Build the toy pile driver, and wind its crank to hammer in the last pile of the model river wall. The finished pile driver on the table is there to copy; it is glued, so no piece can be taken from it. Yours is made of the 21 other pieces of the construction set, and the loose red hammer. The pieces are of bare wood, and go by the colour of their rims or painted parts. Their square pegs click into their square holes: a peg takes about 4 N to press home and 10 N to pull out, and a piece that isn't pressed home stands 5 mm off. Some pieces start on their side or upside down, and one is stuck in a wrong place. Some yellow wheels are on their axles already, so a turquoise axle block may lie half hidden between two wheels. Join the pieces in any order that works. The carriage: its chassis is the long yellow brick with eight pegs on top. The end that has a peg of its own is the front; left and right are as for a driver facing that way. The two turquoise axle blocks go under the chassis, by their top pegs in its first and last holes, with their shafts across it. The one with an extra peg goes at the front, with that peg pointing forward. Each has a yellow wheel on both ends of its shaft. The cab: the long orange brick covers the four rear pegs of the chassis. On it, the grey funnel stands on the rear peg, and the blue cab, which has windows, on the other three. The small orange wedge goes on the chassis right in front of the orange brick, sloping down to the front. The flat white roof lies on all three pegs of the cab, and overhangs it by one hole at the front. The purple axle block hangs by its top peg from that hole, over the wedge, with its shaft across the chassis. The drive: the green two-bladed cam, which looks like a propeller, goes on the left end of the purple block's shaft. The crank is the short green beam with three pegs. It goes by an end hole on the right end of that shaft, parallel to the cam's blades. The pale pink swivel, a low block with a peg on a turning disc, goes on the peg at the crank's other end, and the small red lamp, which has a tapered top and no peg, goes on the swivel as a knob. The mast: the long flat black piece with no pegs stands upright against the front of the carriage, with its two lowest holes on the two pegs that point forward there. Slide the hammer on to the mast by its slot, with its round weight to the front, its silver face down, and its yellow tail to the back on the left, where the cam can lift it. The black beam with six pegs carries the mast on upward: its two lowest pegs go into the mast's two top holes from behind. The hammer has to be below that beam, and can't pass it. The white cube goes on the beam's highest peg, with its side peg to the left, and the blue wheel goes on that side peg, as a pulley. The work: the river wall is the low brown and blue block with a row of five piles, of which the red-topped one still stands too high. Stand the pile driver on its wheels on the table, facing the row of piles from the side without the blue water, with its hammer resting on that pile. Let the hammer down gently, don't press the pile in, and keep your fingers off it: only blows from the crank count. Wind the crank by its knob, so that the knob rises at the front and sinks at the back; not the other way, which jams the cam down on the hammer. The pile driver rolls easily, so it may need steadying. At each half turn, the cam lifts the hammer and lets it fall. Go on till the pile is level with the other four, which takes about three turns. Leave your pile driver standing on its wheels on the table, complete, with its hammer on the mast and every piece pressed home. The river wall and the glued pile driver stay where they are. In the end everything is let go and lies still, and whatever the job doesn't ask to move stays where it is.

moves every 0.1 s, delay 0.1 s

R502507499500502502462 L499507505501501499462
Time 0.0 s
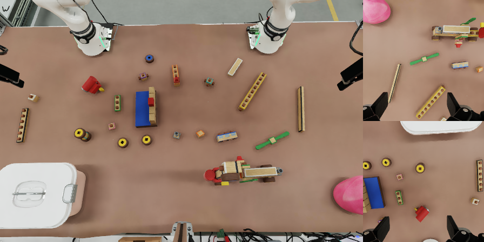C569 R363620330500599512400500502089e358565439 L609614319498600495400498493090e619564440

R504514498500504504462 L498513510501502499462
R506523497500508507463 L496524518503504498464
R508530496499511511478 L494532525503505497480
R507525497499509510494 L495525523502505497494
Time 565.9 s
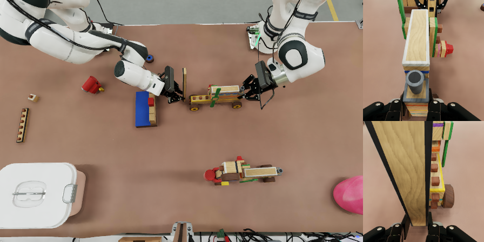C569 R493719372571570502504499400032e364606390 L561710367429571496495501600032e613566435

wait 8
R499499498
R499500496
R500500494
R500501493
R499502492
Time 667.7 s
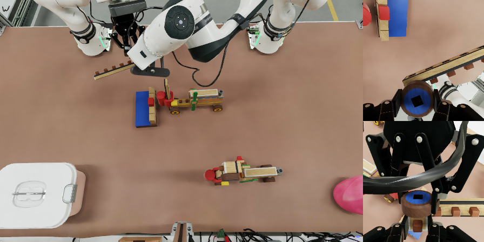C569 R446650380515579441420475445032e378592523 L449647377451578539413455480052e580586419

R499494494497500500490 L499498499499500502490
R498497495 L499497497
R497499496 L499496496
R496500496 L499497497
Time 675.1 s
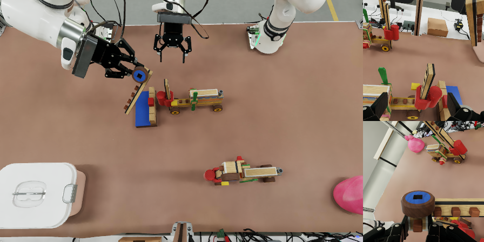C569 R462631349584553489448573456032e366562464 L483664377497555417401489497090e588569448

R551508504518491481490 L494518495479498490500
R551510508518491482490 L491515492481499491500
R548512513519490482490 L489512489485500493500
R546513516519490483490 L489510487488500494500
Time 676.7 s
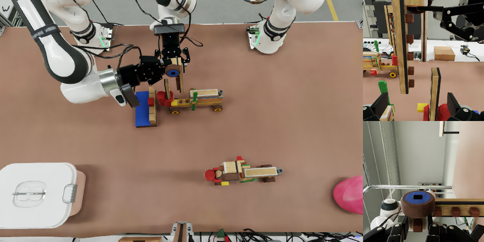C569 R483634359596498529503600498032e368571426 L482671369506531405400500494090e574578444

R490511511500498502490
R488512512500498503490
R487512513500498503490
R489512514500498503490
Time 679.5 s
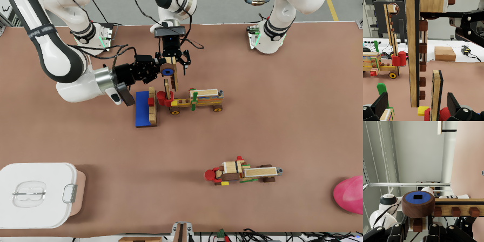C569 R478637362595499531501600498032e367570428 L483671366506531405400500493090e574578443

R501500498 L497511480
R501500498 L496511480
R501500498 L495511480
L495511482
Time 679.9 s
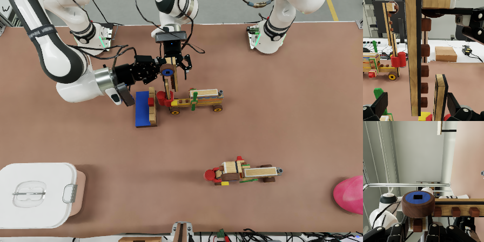C569 R478637361595499531501600498032e367570428 L484672361506531405400500493090e574578441

L494510485
L494509486
L494508487
L494508488
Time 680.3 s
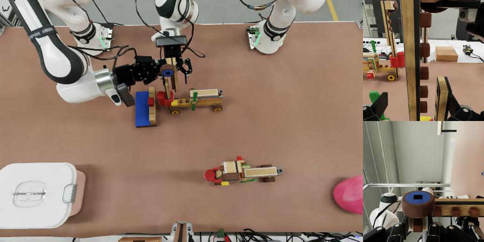C569 R478637361595499531501600498032e367570428 L485673357506531405400500493090e574579439

L495507490
L496507493
L497506495
L498506496
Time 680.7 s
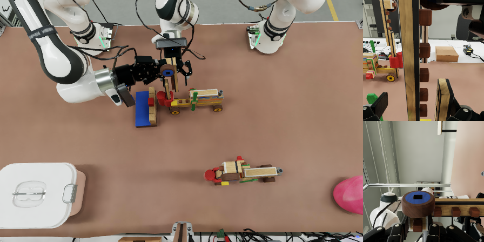C569 R479637361595499531501600498032e367570428 L485674355506531405400501493090e573580439

L498506496
L499506496
L499506496
L499506496
L499506496
L499506497
L499505497
L499504499
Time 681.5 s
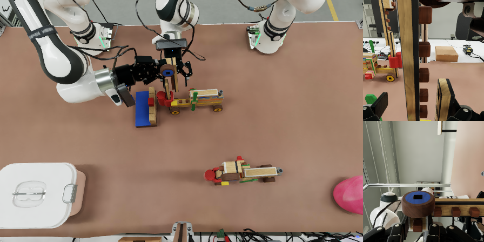C569 R479637361595499531501600498032e367570428 L485675355506531405400501494090e573580438

L499502501
L498500502
L498499502
L499498501
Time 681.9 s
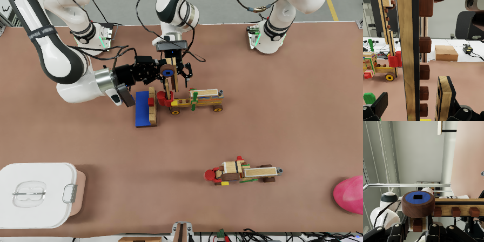C569 R479637361595499531501600498032e367570428 L485676354506531405400500494090e573580438

L499498500
L500498500
L500498499
hold
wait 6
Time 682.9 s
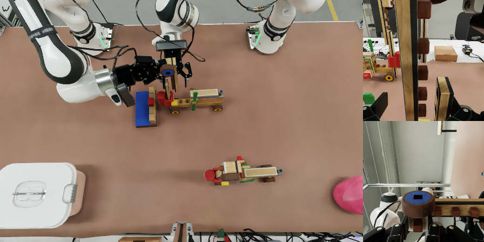C569 R479637361595499531501600498032e367570428 L484676354505531405400500494090e573580438

hold
R499500500500501501490
hold
R498500500500502501490
R498499500500503501490
R498499501500504500490
R496498501500503500490
R494498501
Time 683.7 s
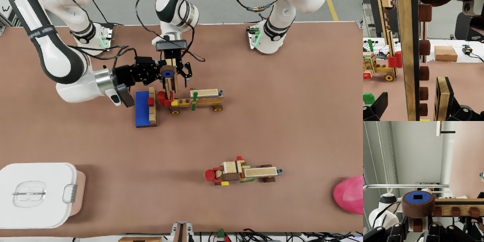C569 R478638361595500530500600498032e367570428 L484675354505531405400500494090e573580438

R494497501
R493497500
R493497500
R493497499
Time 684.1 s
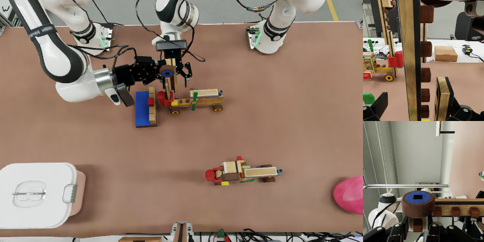C569 R478638361596501530500600498032e367569428 L484675354505531405400500494090e573580438

R494497500
R494497500
R494497500
R494496500
R495496500
R496496500
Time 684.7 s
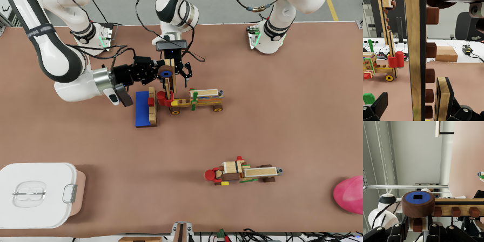C569 R477638361596501529499600498032e367569429 L484675354506531405400500494090e573580438

R498497500
R499498500
hold
hold
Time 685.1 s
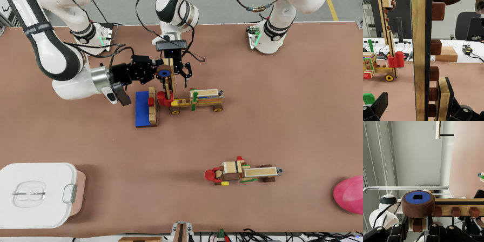C569 R476637361596501527500600498032e366568431 L484675354506531405400500494090e573580438

R499499500
hold
R498500499
R498500499
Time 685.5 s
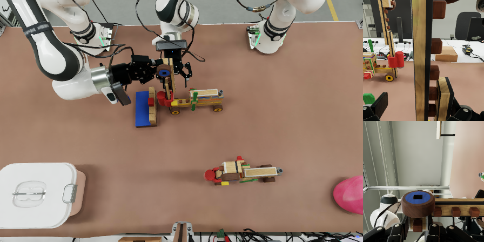C569 R476637361596500527501600498032e366568431 L484675354506531405400500494090e573580438

R498501499
R498501500
R497501500
R497501500
R497501500
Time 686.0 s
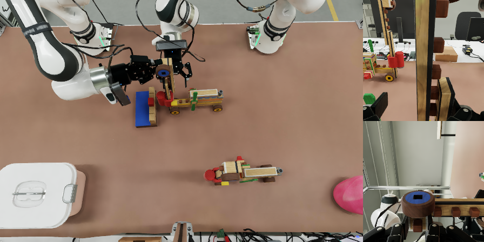C569 R475637361596500527501600498032e366568431 L484675354506531405400500494090e573580438

R498501500
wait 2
R501501500
R502501500
R504501500
R506501500
R506501501500501501490
R506501501
R505501501
R505501501
R505501500
R504501500
R504501500
R502501500
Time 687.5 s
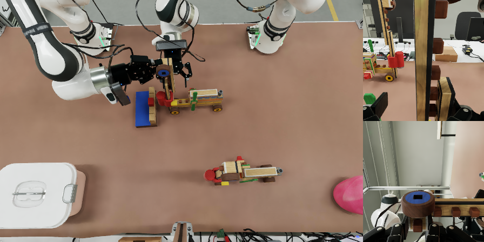C569 R475637361596500527501600498032e366568431 L484675354506531405400500494090e573580438

hold
hold
hold
hold
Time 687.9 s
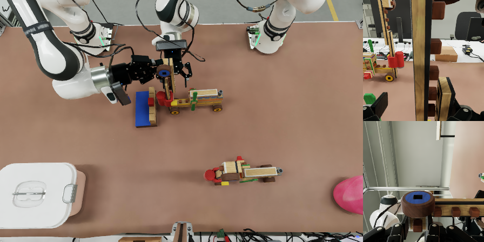C569 R476637361596500526500600498032e366568431 L484675354506531405400500494090e573580438

R499500500
hold
R498500500
R497500499
R497500499
R496500499
R495500499
R495499499
R494499499
R494499499
R494499500
R495499500
R495500500
R495500499
R495500499
R495500499
R495500500
R497499501
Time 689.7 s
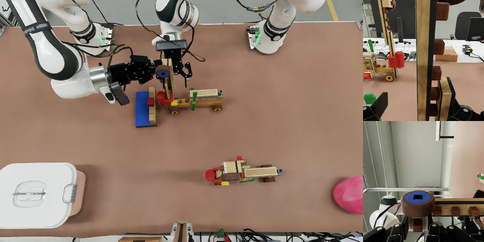C569 R474637360597500526500600498032e366568432 L484675354506531405400500494090e573580438

R498499501
R498499501
hold
hold
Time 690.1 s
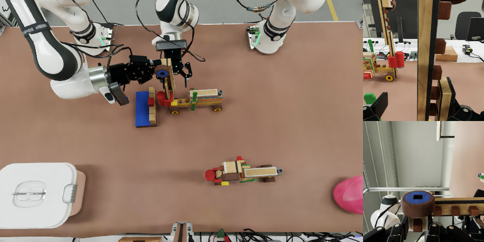C569 R474637361597500526501600498032e366568432 L484675354506531405400500494090e573580438

hold
hold
hold
hold
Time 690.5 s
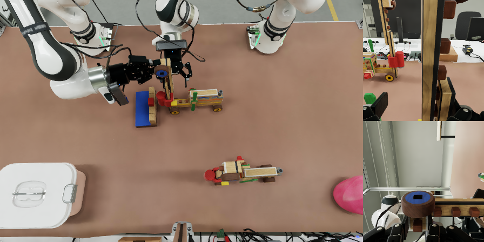C569 R474637361597500526501600499032e366568432 L484675354506531405400500494090e573580438

hold
L496500501
L493499502
L490499502
L487499502
L486499501
L488501501
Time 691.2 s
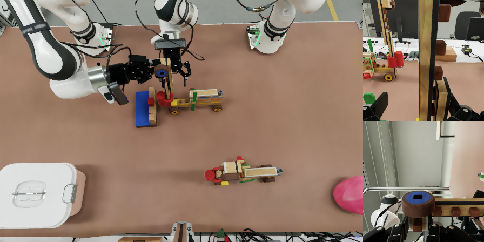C569 R473637361597500526500600498032e366568432 L483675355505531405400500494090e573580438

L487503500
L486504500
L486505500
L488507500
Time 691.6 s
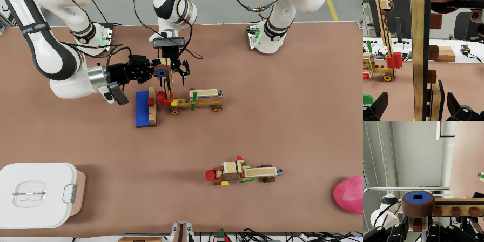C569 R474637361596500526500600498032e366568432 L482673356505532405400500495090e573580439

L489508500
L491509499
L491509499
L491509499
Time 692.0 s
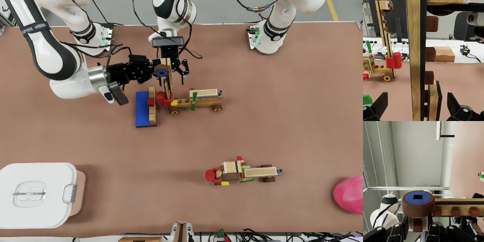C569 R474637361596500526500600498032e366568432 L481673356505532405400500495090e572581439

L491509499
L493507499
L496503498
L499500498
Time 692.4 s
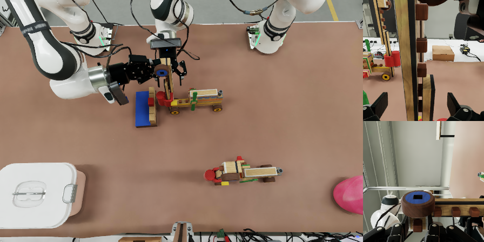C569 R474637361596500526500600498032e366568432 L479675356506531405400500494090e570583438

L501497498
L502496499
L502497500
L502497501
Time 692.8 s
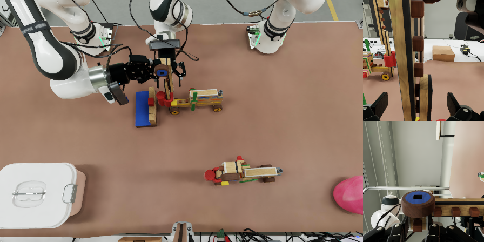C569 R474637361596500526500600498032e366568432 L478676355506531405400500494090e569584438

L502497501
L502498501
L502498501
L502498501
L502498501
L502498501501501500460
L502499501501501500460
L502500501501500500460
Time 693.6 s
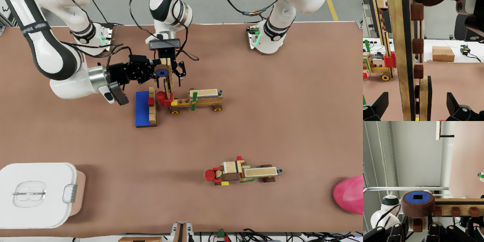C569 R474637361596500526500600498032e366568432 L478675355506531405400500494072e569583438

L502501501501500500460
L502501501501500500460
L501502500500500500460
L501501500500500499467
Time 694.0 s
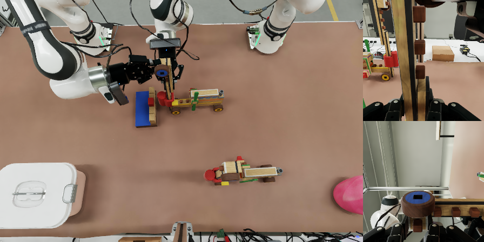C569 R474637361596500526500600498032e366568432 L479675356506531405400500494033e570583438

L500501500500500500468
L500501500500500500468
L500501500500500500468
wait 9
R500500500 L501500500
R500500500500500500532 L500500500500500500530
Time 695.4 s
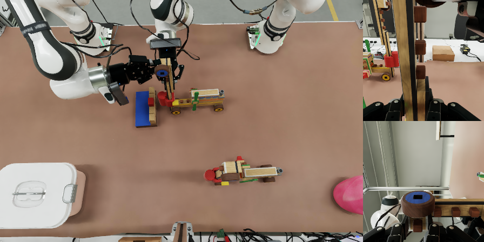C569 R474637361596500526500600498032e366568432 L479675356506531405400501494033e570582438

R500500500500500500532 L500500500500500500530
R500500500500500500532 L500500500500500500530
R500500500500500500526 L500499500500500500521
R500499500500500500513 L499498500500500501509
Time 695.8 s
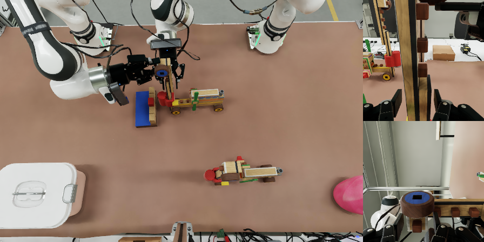C569 R474637361596500526500600499063e366568431 L479675356506532405400501494063e570582438

L498497500
L498497500
L498497499
L498497499
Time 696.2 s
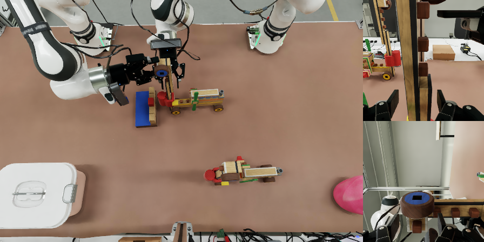C569 R474637360596500526500600499064e366568431 L479675356506532405400501494063e570582438

L499497499
L499498499
hold
hold
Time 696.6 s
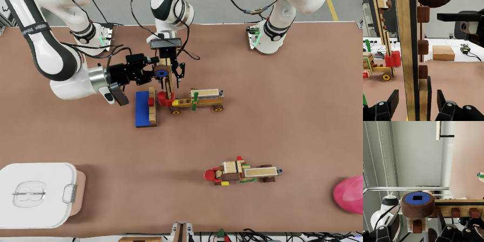C569 R474637360596500526500600499064e366568431 L479674356506532405400501494063e570582438

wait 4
R492500498 L499498508
R484500496 L498495516
R474499493 L498492527
R466500492 L500488535
R467499494499499505500 L504487536501498500500
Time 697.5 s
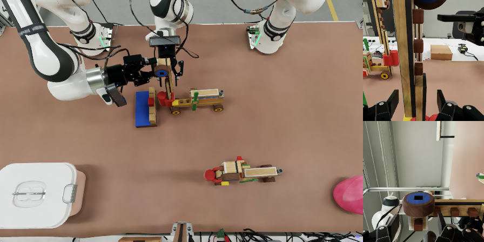C569 R471637359597500526501600499064e365568431 L477674359504532405400499495063e571582439

R472498497498498509500 L507488533502497501500
R480492502497497516487 L511490526507495504490
R486485506496497520487 L515492520511493506490
R491481508495498525488 L520494516515492509490
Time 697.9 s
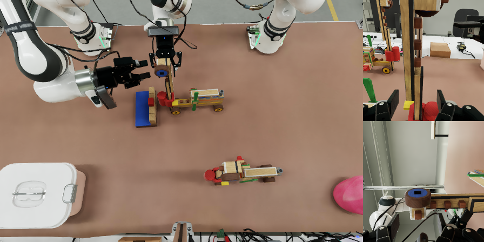C569 R464637357596507528493600497058e364567433 L476671369505536407400496493057e572580442

R493480509494499527500 L522495514519491511500
R498482511493500529500 L527498511521491512500
R501484513492501529500 L530499509521490512500
R504488513492502529500 L533501508521491511500
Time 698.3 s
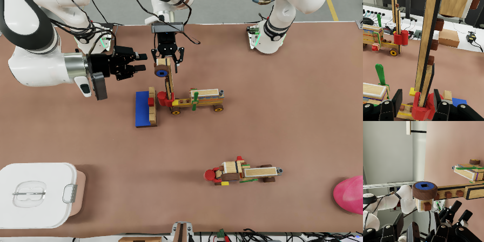C569 R462631360590533530468595492051e364564444 L480670372508554416403486482052e578575443

R505491513492502528500 L534502508522491511500
R506494512491503527500 L535504508521492510500
R506496511491503527500 L536504507520492510500
R507498511490504527500 L538506507520491510500
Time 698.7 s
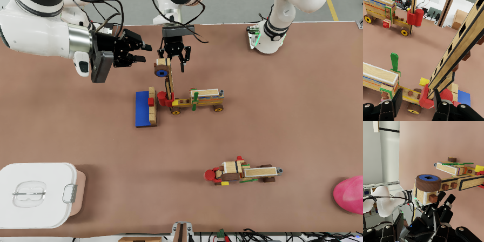C569 R465627365575561525441579484051e366562455 L488671373507574433408478466052e589570444

R508499511490505526500 L540507507520491511500
R509501511489505526500 L542508506520491512500
R510503512489506525500 L545508504520491512500
R511506513488506524500 L548509502520490513500
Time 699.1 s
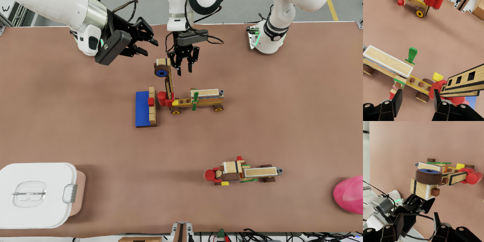C569 R468627370556581516421558480051e368562461 L498673373502587451416475452052e597566446

R513508514487507524500 L549510502519490513500
R514513515486508523500 L550511501518490514500
R516516517484508522500 L550513502518489515500
R517522518483508520500 L551514502517489516500
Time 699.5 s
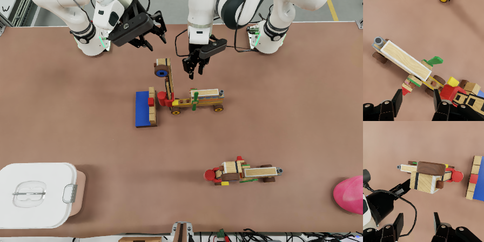C569 R473629375537593504409537480051e370562464 L508676372495594468425475439052e604564449

R518526518482509518500 L551514502516489517500
R518531517482509515500 L550515502515489518500
R517536515482508513500e507501499 L549515502514489518500
R509529507488506509500e505501495 L536511504510493513500
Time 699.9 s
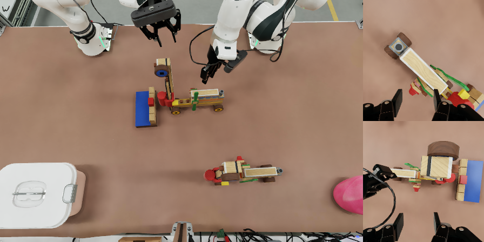C569 R480636383518597485403516483051e373563467 L522681370480597483438474426052e611562452

R510532505489505506500 L533511504509493513500
R513535505489504505500 L530511506510493515500
R512529502491503504500 L522508507508495513500
R514534506490503503500 L526510506508495514500
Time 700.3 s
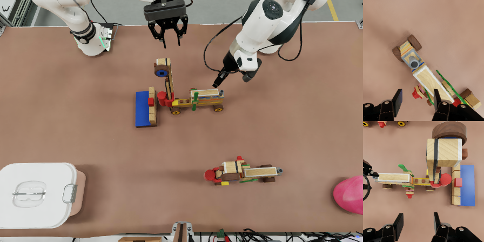C569 R483644387509596472401506488051e375563466 L532685368467594491449474418052e614562453

R515536506489503503500 L526511505509493516500
R512530503491502502500 L519508506507495514500
R515535506491502501500 L522510506508495515500
R516537505490502500500 L521510506510494518500
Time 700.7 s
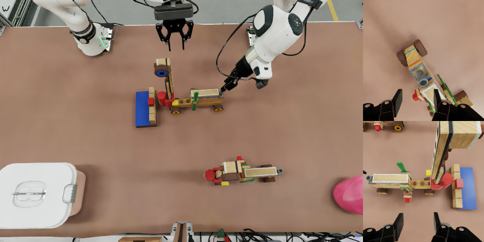C569 R487653390503592461400500491051e376564460 L540689367455589495459474412052e617562452

R517541506490502500500 L522512506511493522500
R518545511492502499500 L524514503511492524500
R517544512493501500500 L522516501511492524500
R516543511493501500500 L520519498511492524500
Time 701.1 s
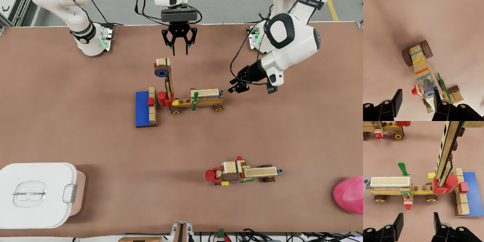C569 R491663391502586448400499493051e378566448 L548692368437578498473476407052e619562450

R514540508492501500500 L518520496511492523500
R514538506490501500500 L516522494511492523500
R513537505489501499500 L512522493510492522500
R514537505489501499500 L509521490509492521500
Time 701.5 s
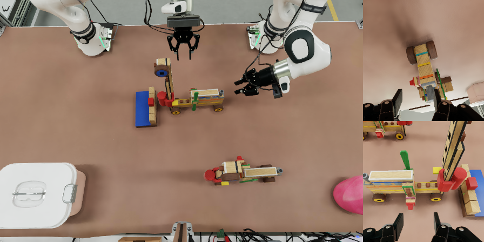C569 R495677395502580439400498495051e385571437 L555696368418558500489483402052e617564441

R514537504489501499500 L505520488509492520500
R514538503489501499500 L503519487509493520500
R514538501488500498500 L499518488508493519500
R514539501488500498500 L496518488508493519500
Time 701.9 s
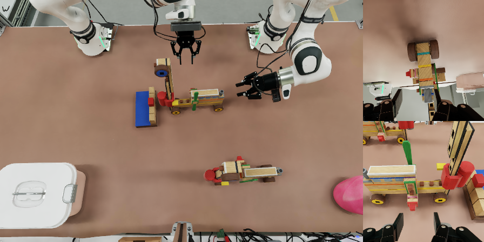C569 R497687396503572430400499496051e394577432 L556700367408540498499492400052e612569428

R514539499488500498500 L492516490507494515500
R514539499487500497500 L489514491505496512500
R513537496486499497500 L483512492503498508500
R512534495487499497500 L480509492501499505500
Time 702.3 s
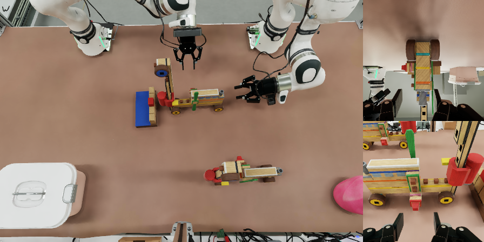C569 R500699396505562421400501495051e403584429 L554703366404528495505500400052e608574418

R510527495489499497500 L482507493499499503500
R508520492491499497500 L488505495
R507514490492499498500 L493504496
R506510489493499498500 L497504497
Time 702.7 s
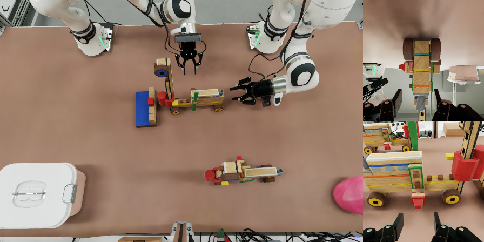C569 R502706395506554416400503495051e409590428 L551704365404527495505501400052e606576416

R505507490495499499500 L497504497
R504506491496499499500 L497504497
R504506492 L497504498
R504506492 L498504499
